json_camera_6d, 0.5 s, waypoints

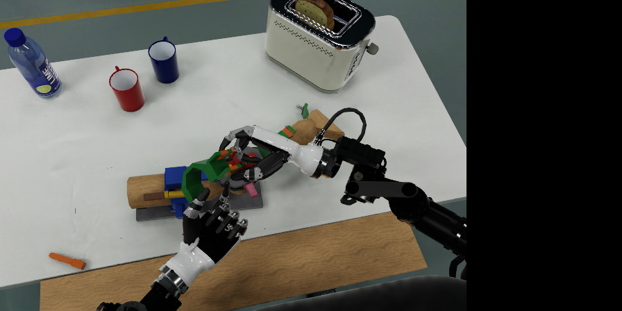R -10 18 680, -75 32 -58, -51 -84 20, 38, tips -59 121 177, -64 181 194, -64 126 142, -82 132 131, -102 138 120. L -30 58 684, 7 -97 -24, 59 -16 79, 49, tips 19 117 184, 20 200 192, 28 136 142, 50 141 136, 71 145 129. Camera 867, 0 -46 -89
{"right": {"position": [-0.010, 0.018, 0.680], "rotation": [0.421, -0.443, -0.792, -0.513, -0.836, 0.195], "gripper": 0.038, "thumb": [-0.059, 0.121, 0.177], "index": [-0.064, 0.181, 0.194], "middle": [-0.064, 0.126, 0.142], "ring": [-0.082, 0.132, 0.131], "little": [-0.102, 0.138, 0.120]}, "left": {"position": [-0.030, 0.058, 0.684], "rotation": [0.802, 0.201, -0.562, 0.593, -0.156, 0.790], "gripper": 0.049, "thumb": [0.019, 0.117, 0.184], "index": [0.020, 0.200, 0.192], "middle": [0.028, 0.136, 0.142], "ring": [0.050, 0.141, 0.136], "little": [0.071, 0.145, 0.129]}}

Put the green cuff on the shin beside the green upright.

{"right": {"position": [-0.010, 0.018, 0.680], "rotation": [0.419, -0.440, -0.794, -0.513, -0.836, 0.193], "gripper": 0.000, "thumb": [-0.059, 0.121, 0.177], "index": [-0.064, 0.180, 0.194], "middle": [-0.064, 0.126, 0.142], "ring": [-0.082, 0.132, 0.131], "little": [-0.102, 0.138, 0.120]}, "left": {"position": [-0.029, 0.036, 0.678], "rotation": [0.802, 0.202, -0.562, 0.592, -0.154, 0.791], "gripper": 0.055, "thumb": [0.019, 0.117, 0.184], "index": [0.020, 0.199, 0.192], "middle": [0.028, 0.136, 0.142], "ring": [0.050, 0.141, 0.136], "little": [0.071, 0.145, 0.129]}}
